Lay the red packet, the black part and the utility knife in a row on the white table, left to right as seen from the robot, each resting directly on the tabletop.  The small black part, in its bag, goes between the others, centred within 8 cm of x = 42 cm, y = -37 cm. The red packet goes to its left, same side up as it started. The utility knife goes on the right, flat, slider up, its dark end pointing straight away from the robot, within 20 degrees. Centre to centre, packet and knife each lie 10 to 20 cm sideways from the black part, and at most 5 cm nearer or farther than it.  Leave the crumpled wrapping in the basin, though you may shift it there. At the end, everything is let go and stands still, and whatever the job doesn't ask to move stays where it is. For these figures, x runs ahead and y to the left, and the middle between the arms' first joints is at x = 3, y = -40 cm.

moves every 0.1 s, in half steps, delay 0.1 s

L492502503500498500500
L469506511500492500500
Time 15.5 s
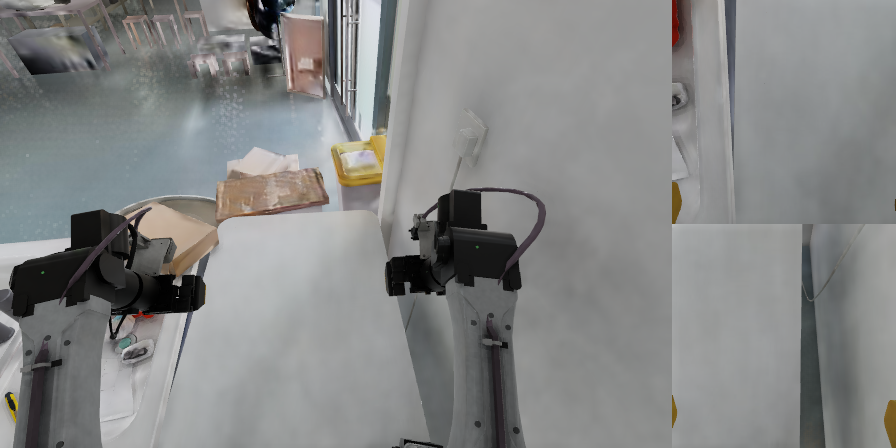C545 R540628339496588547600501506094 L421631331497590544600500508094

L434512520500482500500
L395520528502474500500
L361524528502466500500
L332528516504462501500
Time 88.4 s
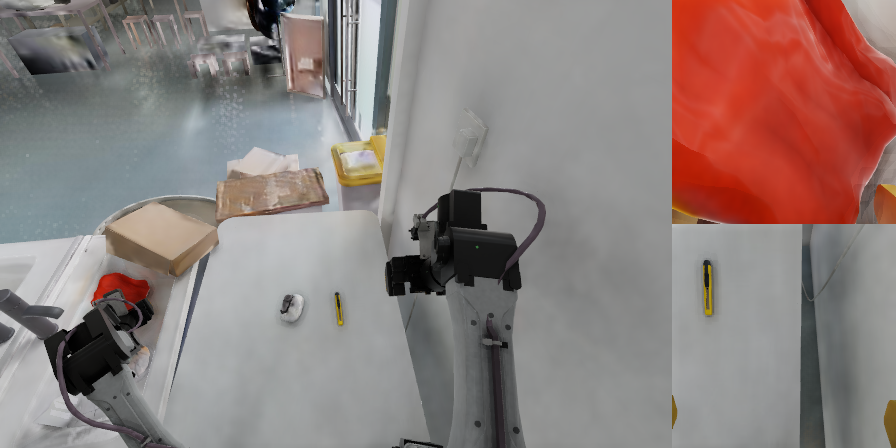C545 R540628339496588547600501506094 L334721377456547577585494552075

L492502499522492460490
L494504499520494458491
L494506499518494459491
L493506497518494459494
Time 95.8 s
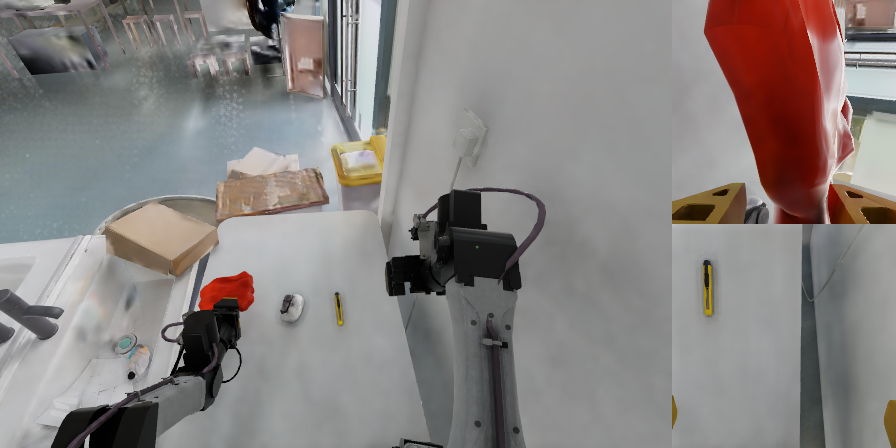C545 R540628339496588547600501506094 L435682355499543590505410543035

L515580490484488502500
L507570491490486504500
L499566492490488504500
L490568487486488504500
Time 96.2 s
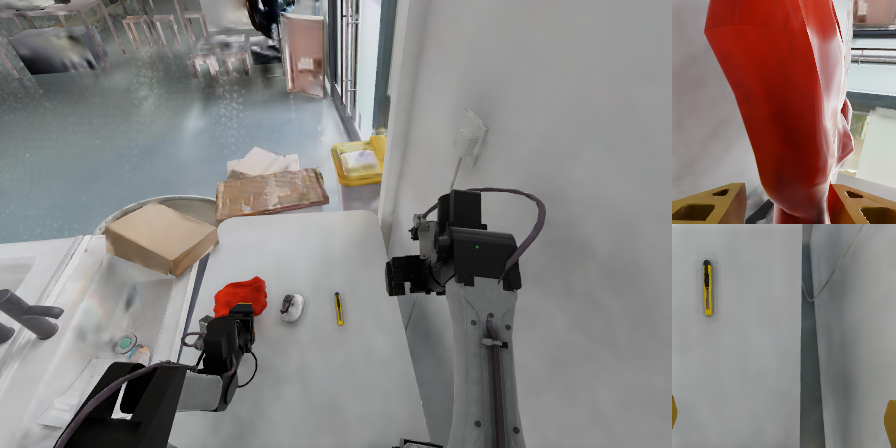C545 R540628339496588547600501506094 L441690356499544590504410544035

L484558490488490504500
L487552492491492505500
L488542498481492505515
L488534502470494505515
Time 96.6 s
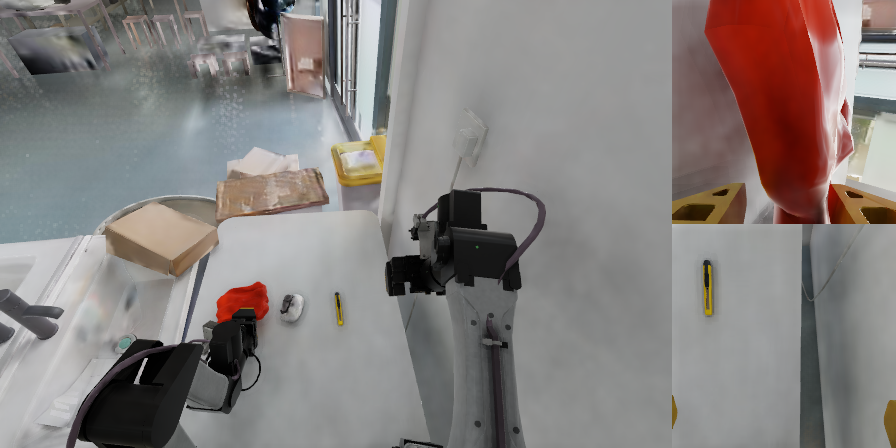C545 R540628339496588547600501506094 L441696355497547588503412547038

L490508516470494503524
L491498522470496503517
L491500509480496501512
L492502501492496501505
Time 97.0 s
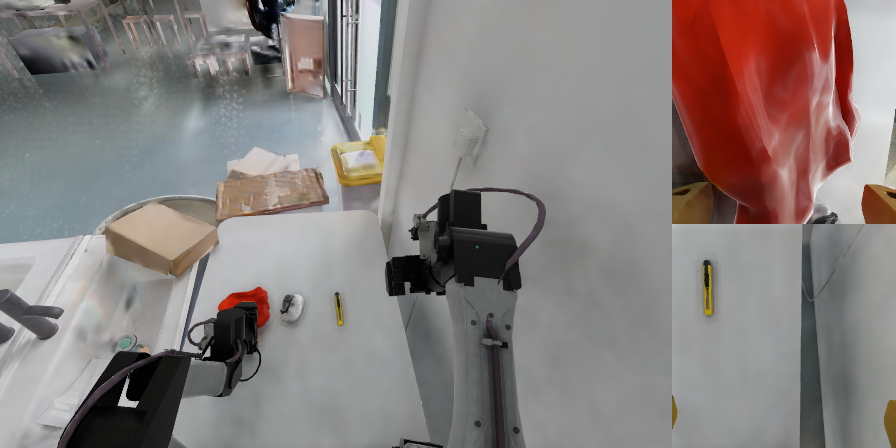C545 R540628339496588547600501506094 L441697355496561579503421561066

L493500493
L493500483
L492502473494496503500
L492508463492496503500
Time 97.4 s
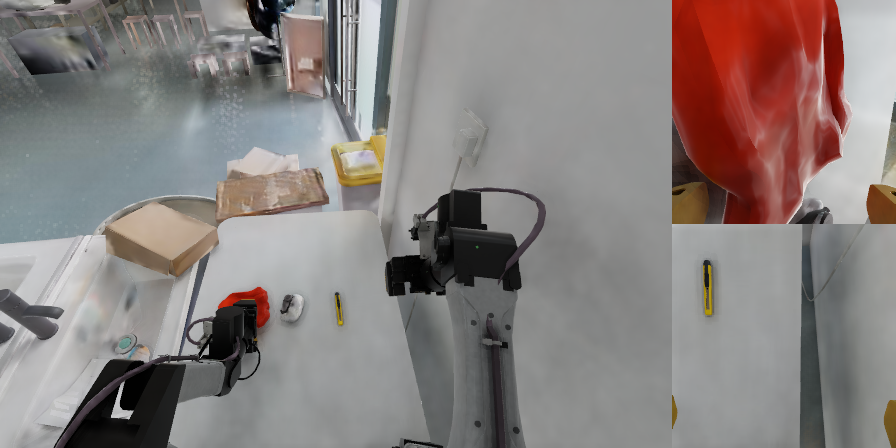C545 R540628339496588547600501506094 L441695355496560580502420561069

L495490452489500508500
L496472446486506514500
L496428450485514523500
L496400458484520529500
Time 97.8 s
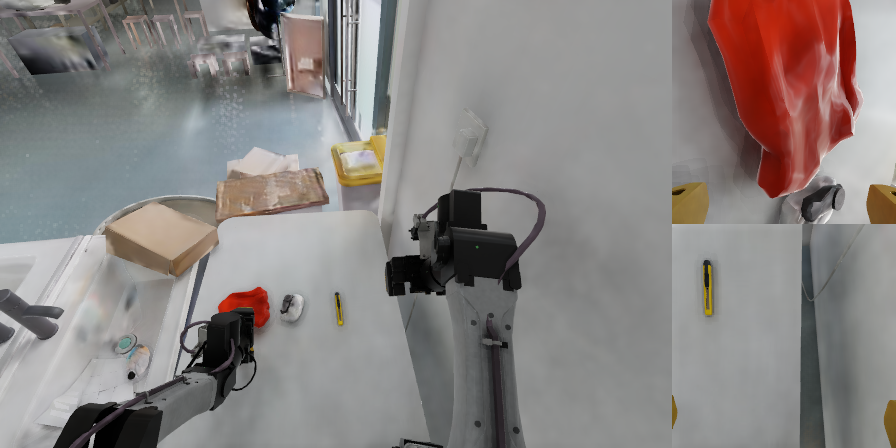C545 R540628339496588547600501506094 L441692345497567574505426567069

L499364480489524532500
L502338500497528533500
L499386508502520524500
L494440515505512517500
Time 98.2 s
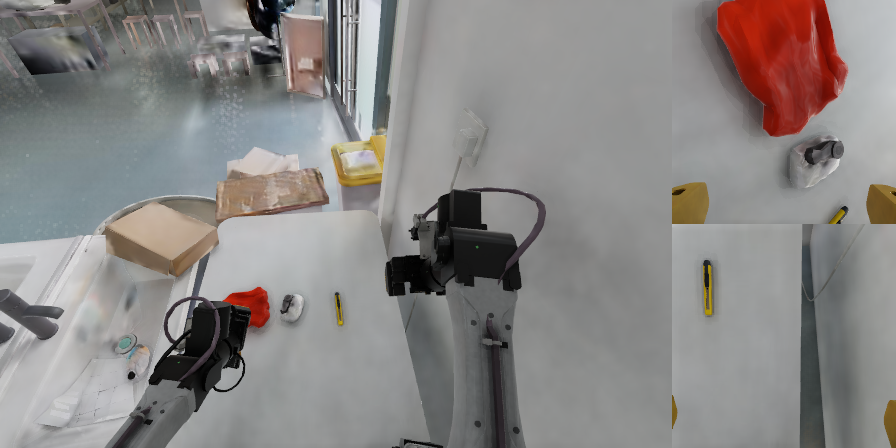C545 R540628339496588547600501506094 L442674338497574568522434572069

L493486509498506512500
L491496507496502511500
L491494509497500509500
L493494509497500509500
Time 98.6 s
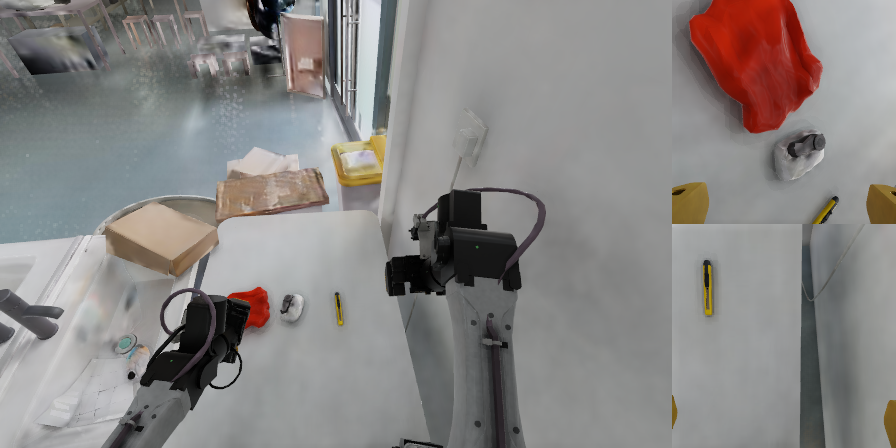C545 R540628339496588547600501506094 L442670338498572569527434570069

L493496507497498507500
L493498505
L496498503
hold
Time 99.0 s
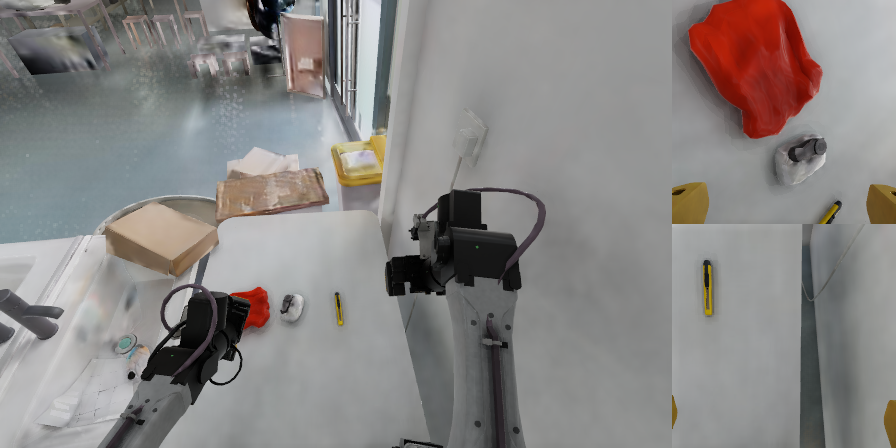C545 R540628339496588547600501506094 L441669339496573568529436571069

hold
hold
hold
hold
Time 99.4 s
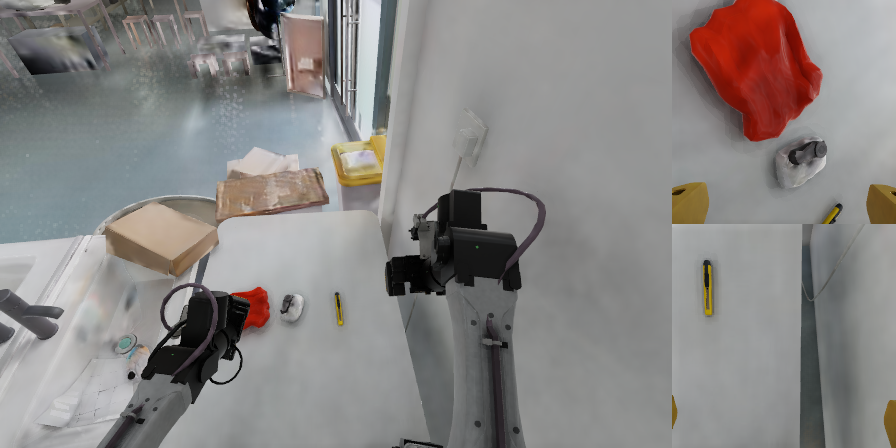C545 R540628339496588547600501506094 L441669339495573568529436571069

hold
hold
hold
hold
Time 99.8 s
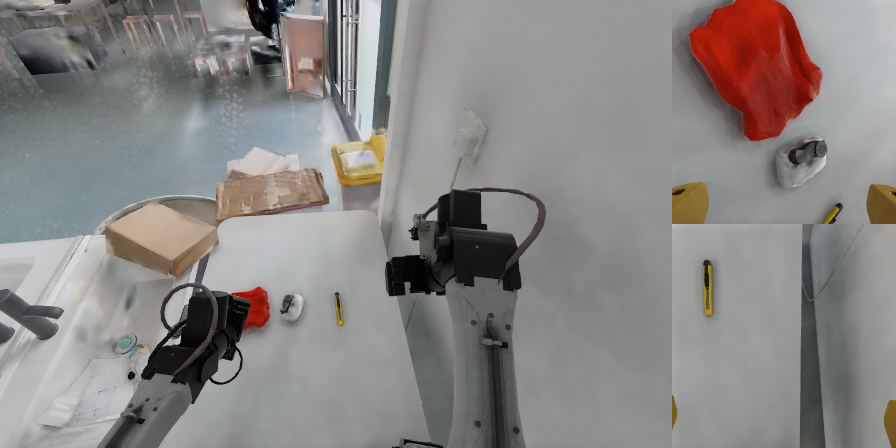C545 R540628339496588547600501506094 L441669339495573568529436571069

hold
hold
hold
hold
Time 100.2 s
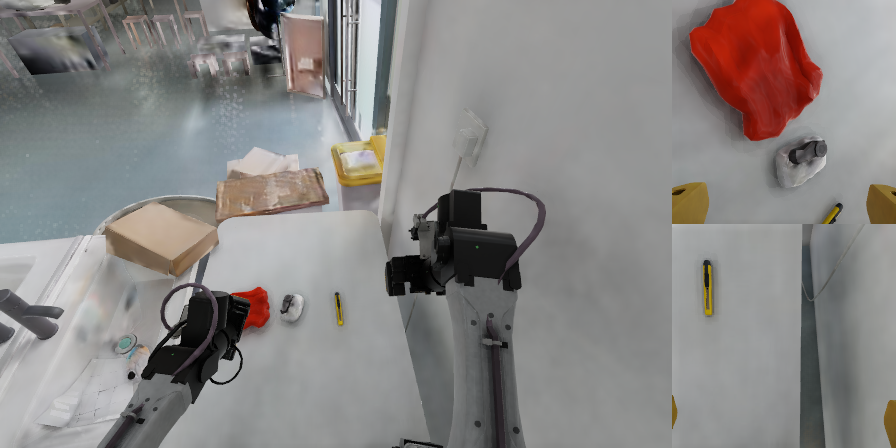C545 R540628339496588547600501506094 L441669339495573568529436571069

hold
hold
hold
hold
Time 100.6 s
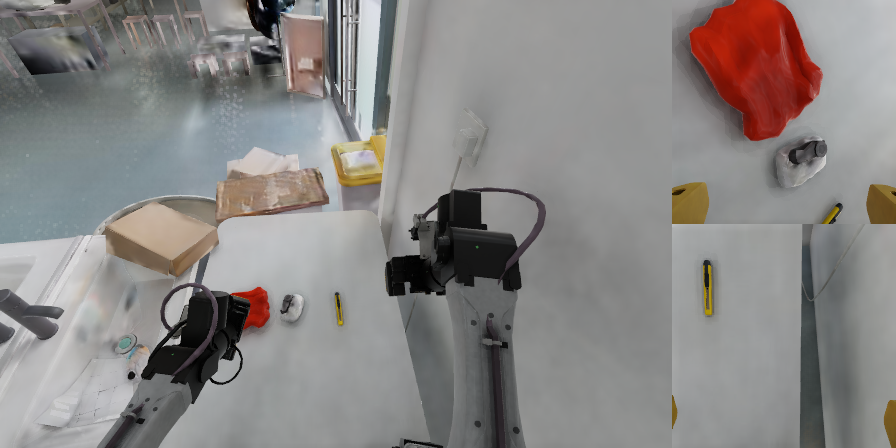C545 R540628339496588547600501506094 L441669339495573568529436571069

done
